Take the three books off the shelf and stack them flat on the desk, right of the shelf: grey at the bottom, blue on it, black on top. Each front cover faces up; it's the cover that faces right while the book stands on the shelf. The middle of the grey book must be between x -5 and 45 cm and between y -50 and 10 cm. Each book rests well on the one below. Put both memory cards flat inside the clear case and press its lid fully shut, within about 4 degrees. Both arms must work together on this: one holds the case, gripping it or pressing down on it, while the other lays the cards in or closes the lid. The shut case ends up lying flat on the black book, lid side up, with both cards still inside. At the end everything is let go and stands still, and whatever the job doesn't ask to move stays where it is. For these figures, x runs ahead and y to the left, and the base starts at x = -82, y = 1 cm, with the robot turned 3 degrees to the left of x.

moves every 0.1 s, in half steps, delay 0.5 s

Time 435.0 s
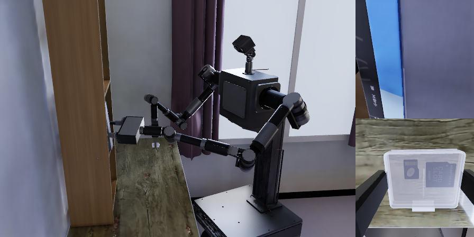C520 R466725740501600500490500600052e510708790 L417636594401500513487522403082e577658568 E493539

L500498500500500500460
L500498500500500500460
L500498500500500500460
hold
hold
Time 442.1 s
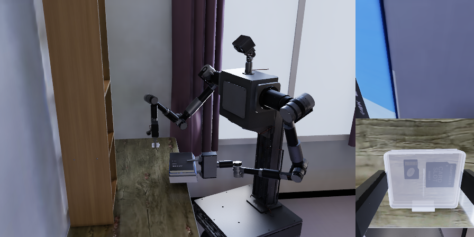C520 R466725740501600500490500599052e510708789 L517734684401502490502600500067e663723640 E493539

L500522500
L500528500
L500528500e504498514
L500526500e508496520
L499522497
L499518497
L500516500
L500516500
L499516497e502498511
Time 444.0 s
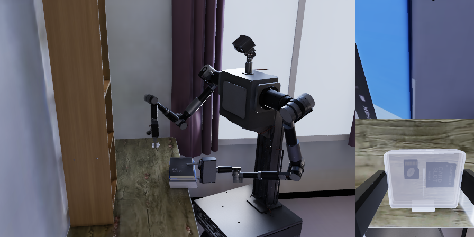C520 R466725740501600500490500599052e510708789 L516742684401500489500600500083e663722643 E493539

L516504501
L530502504
L547502506
L557502507
L561504507
L561504508502502501500
L544504507532504500500e539490492
L527506503561504502500e524494487
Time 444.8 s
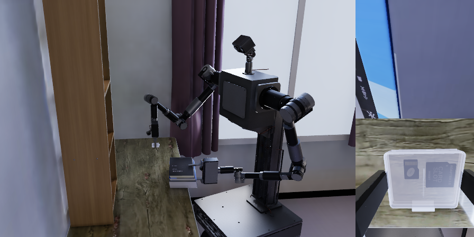C520 R466725740501600500490500599052e510708789 L521743684401500489500600500083e666722642 E493539

L513506500579504504500
L504508499592506504500
L502506501596506504500
L500506500595506506500
L500506500587506505500e490502469
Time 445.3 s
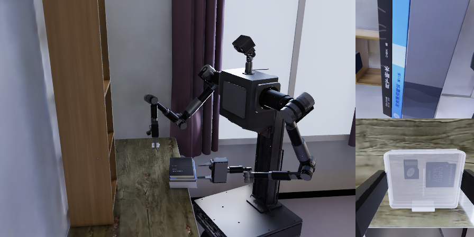C520 R466725740501600500490500599052e510708789 L534743686400501491499597524083e674720638 E493539

L500506500579508504500e495500477
L501506498564504503500
L501506498550502503500
L500502500534502501500
L500502500519502500500e516496514
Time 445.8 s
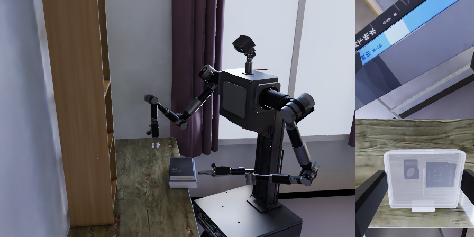C520 R466725740501600500490500599052e510708789 L534745686400502498499542591083e672721628 E493539

L500500500510502501500e521496520
hold
hold
hold
hold
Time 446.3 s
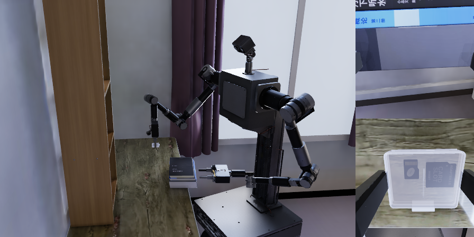C520 R466725740501600500490500599052e510708789 L535746686400500502502501600083e670721625 E493539

L490502499
L480504495
L477502494e499500521
L477500494e503500527
L477502494
L476502496
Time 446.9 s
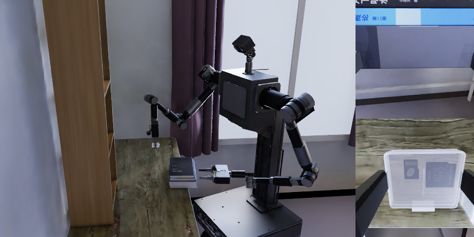C520 R466725740501600500490500599052e510708789 L534747686400500502502500600083e672721627 E493539

L475500498
L473498497e490502518
R509500486 L472498496e489502519
R517500470 L472500495
R531502441500504500500 L472500495
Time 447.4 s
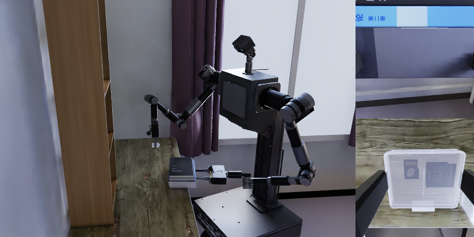C520 R466725740501600500490500599052e510708789 L529747685400499502502500600083e670722630 E493539

R543502420 L472500495
R551502408500504500500 L474498495
R552502406500506500500 L476498496
R553502404500504500500 L498500499
R553502404498504499500e543490426 L519500500
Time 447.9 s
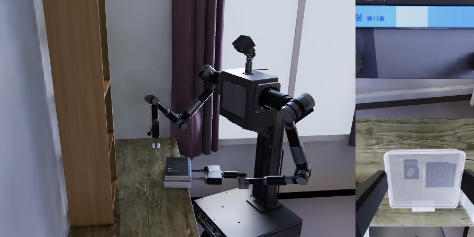C520 R469725734500600500492500600052e512707784 L522747684400500502502499600083e666722633 E493539

R555502405498504499500e544486429 L543500504
R556500405500504500500 L561502507
R553500408500504500500 L569504509
R551500410500504500500 L571502508e558484499
R538500433500504500500 L553502506e545486503
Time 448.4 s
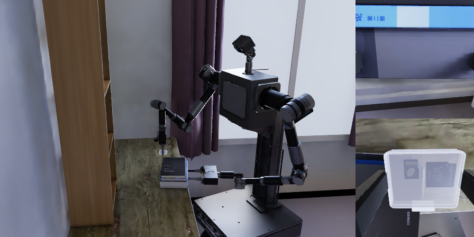C520 R483726707500600500497500600052e521705766 L520747683400500502502499600083e666722633 E493539

R526500456e496486482 L535504504
R511500481e486492497 L516502502
L504500501
hold
hold
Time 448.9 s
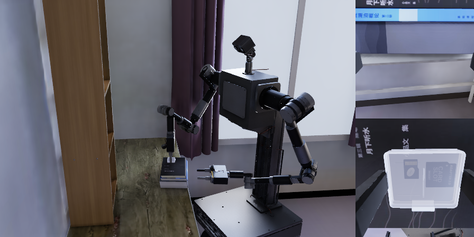C520 R495726687500600500501500600052e528701753 L535747686400500502502499600083e675720632 E493539

hold
R500510500
R500522500
R500526500
R500526500e487506519
R502520501e481504519
R499516504
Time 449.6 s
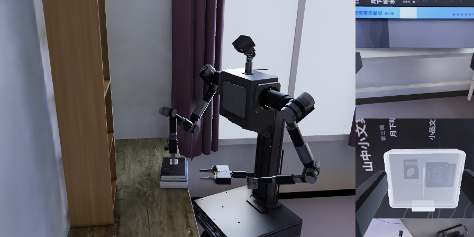C520 R496726684500600499501501600052e527700752 L536747685400500502502500600083e678719632 E493539

R497512501
R500510500
R502506501500500500523e483500511
R500502500500500500523e479498512
R495500502500500500508
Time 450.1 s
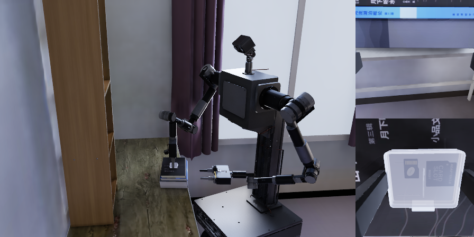C520 R496733685500600500501500600052e526702755 L536747685400500502502500600083e678719632 E493539

hold
hold
hold
R500486500
R500472500
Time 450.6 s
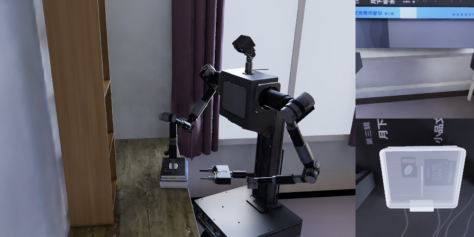C520 R496734685500600500501500600075e524702756 L536747685400500502502500600083e678719632 E493539

R494450500
R485436501
R474424502e455462484
R468420506e448456486
R471438505
R480460502
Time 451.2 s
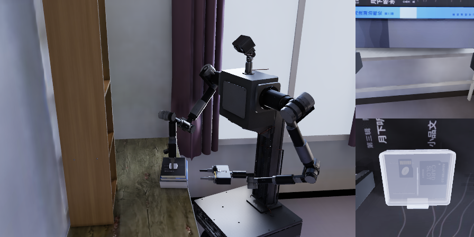C520 R495727686501600501501499600075e520699755 L536747685400500502502500600083e678719632 E493539

R491480501
R497494501
hold
hold
hold
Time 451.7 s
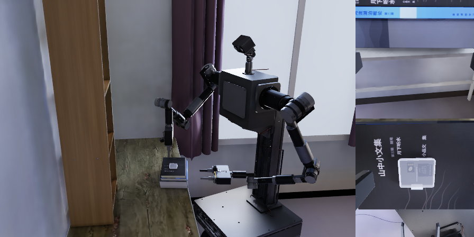C520 R489712686500600499501501600075e513692752 L536747685400500502502500600083e678719632 E493539

hold
hold
hold
hold
hold
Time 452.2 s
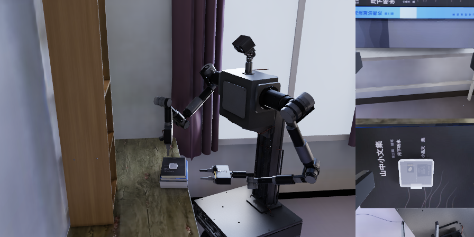C520 R489711686500600500501500600075e512692751 L536747685400500502502500600083e678719632 E493539

hold
hold
hold
hold
hold
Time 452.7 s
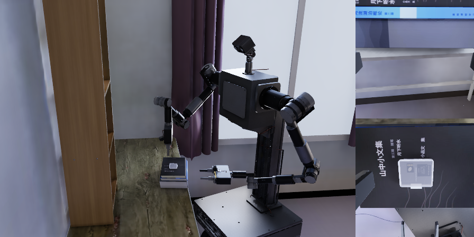C520 R489711686500600500501500600075e512692751 L536747685400500502502500600083e678719632 E493539

done
